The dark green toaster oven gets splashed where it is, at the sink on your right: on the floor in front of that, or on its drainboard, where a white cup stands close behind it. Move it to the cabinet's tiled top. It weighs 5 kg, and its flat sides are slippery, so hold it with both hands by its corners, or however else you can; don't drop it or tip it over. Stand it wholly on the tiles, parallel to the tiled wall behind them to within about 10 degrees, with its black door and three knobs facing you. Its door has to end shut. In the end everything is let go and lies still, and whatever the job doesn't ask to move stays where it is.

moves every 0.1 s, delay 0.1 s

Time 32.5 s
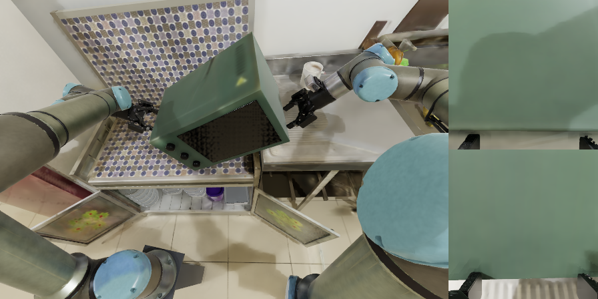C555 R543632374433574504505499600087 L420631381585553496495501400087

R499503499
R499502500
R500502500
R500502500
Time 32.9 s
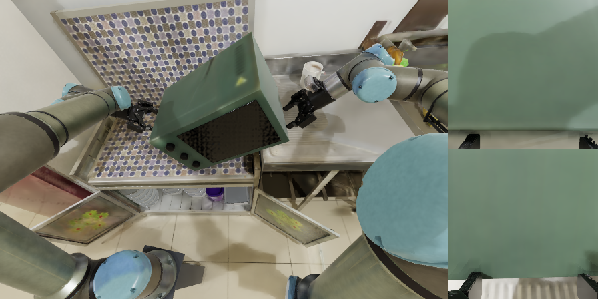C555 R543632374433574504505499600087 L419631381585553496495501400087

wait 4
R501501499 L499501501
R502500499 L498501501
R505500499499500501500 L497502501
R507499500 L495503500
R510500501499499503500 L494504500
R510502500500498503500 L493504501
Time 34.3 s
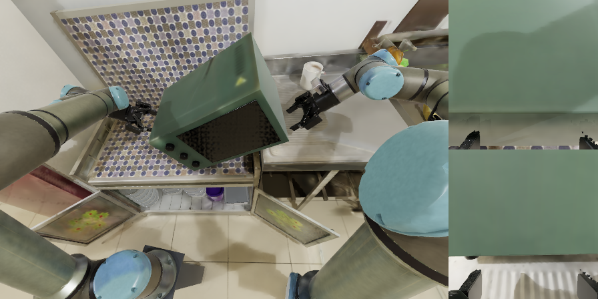C555 R547635373429570500502502600087 L416632381585553496495501400087

R506507500499498504500 L486501501
R505506500499499503500 L484501501
R504504501 L482501501
R504504500500500502500 L483502500
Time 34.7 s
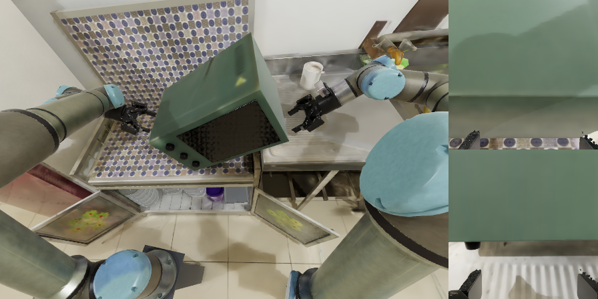C555 R549637373425566498501503600087 L410632381585553496495501400087

R502504500 L484498500500498501500
R502504500499499502500 L486494499500497502500
R500503500 L487490498499497502500
R501503500500499502500 L487490497499497502500
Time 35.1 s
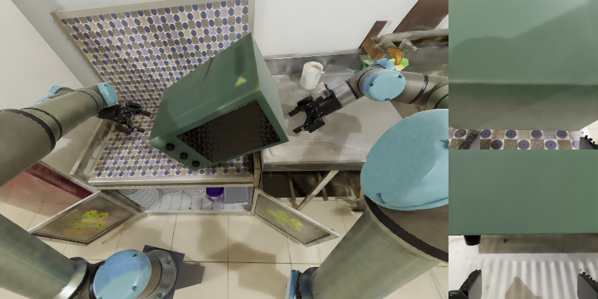C555 R550639373424565497500504600087 L405631381584554498497501400087

R501503501 L487489498499497502500
R501504501500499502500 L487489497500497502500
R500503500 L489492498
R499502500 L490491497500498502500
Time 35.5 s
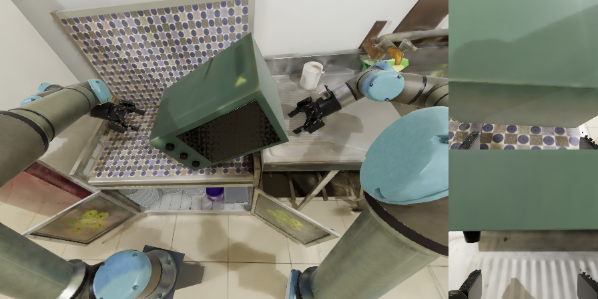C555 R550640373423563496499504600087 L401627380583555501501500400087

R498501500 L491489498499497502500
R497502500500500501500 L491486497499496503500
R497502500 L491486497499496502500
R497502501 L491486496500496503500
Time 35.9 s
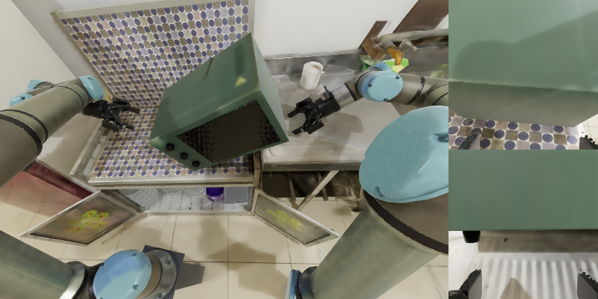C555 R549640373422562496499504600087 L398623379582558504505499400087

R497502500 L490487497499496502500
R498502500 L492489497500497502500
R498502500499500501500 L491489497499497502500
R497502501 L491488496500497503500
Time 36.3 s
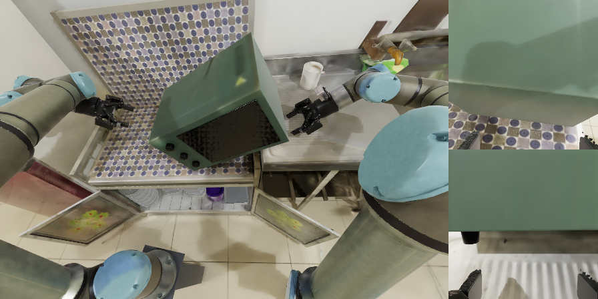C555 R548641373422562496498505600087 L395619378580559507509499400087

R496502501 L490487496499496503500
R497501501 L491486496499496502500
R497501500 L491486497499496502500
R497502500 L490486496499497503500
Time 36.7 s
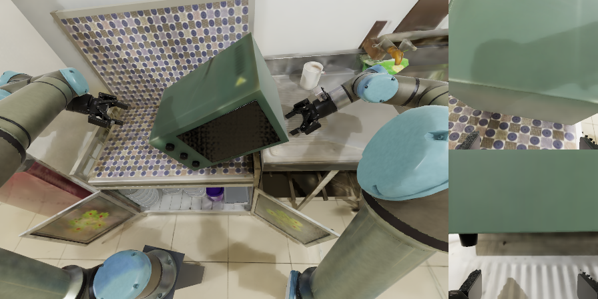C555 R547642374421562495498505600087 L392613376578561510514498401087

R497502500 L491489497500497503500
R497501500500499501500 L491489496500497502500
R497501500 L491490495500496502500
R497501501 L490489493499496502500
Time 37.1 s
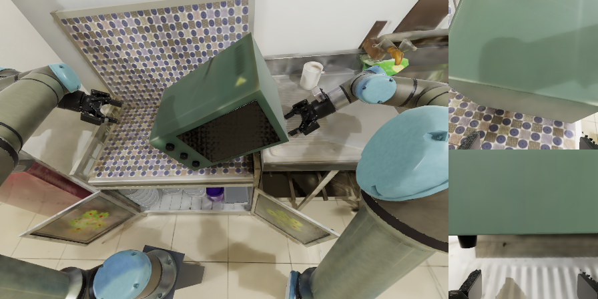C555 R546642373421561495498505600087 L389610375576563512517499402087

R497501501 L489489493499496503500
R497502501 L489489493499496503500
R497502501 L489488493499496503500
R497501500 L491490494499496502500
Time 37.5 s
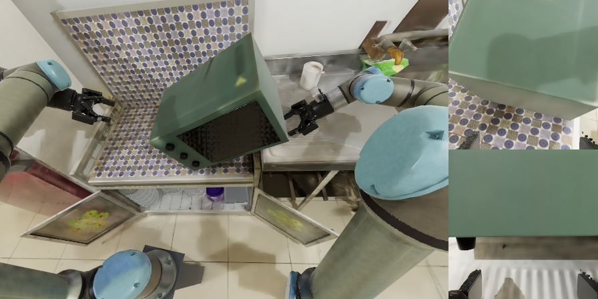C555 R545643374421561495497505600087 L385605373573566516523498403087

R497501500 L490491494499496502500
R497501500500500501500 L490492492499496503500
R497501500 L488492491500496503500
R497501500 L488492491500496503500
